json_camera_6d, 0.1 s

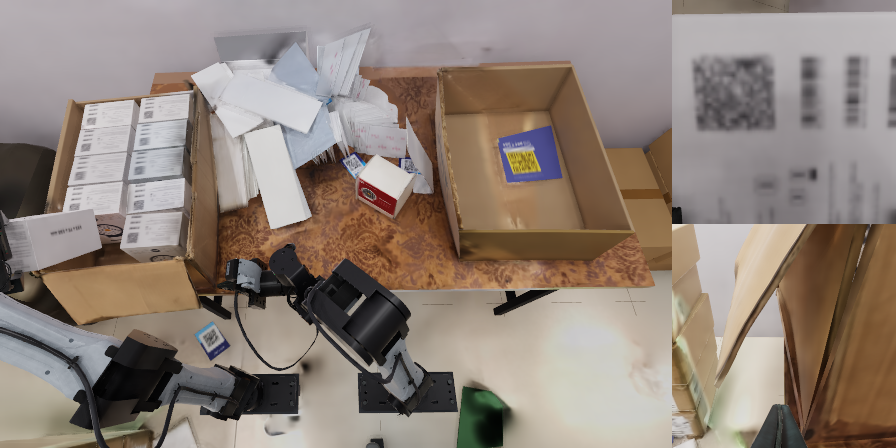R -248 138 802, -98 9 17, -2 -92 39, 0. L -513 37 564, -31 -13 94, -12 -98 -18, 74. Camera 881, -1 -41 -91
{"right": {"position": [-0.248, 0.138, 0.802], "rotation": [-0.187, -0.376, -0.908, -0.019, -0.922, 0.386], "gripper": 0.000}, "left": {"position": [-0.513, 0.037, 0.564], "rotation": [-0.943, 0.172, -0.284, -0.125, -0.977, -0.175], "gripper": 0.074}}

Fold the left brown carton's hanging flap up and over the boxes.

{"right": {"position": [-0.248, 0.138, 0.803], "rotation": [-0.187, -0.374, -0.908, -0.019, -0.923, 0.384], "gripper": 0.000}, "left": {"position": [-0.514, 0.036, 0.562], "rotation": [-0.941, 0.167, -0.294, -0.117, -0.976, -0.181], "gripper": 0.034}}
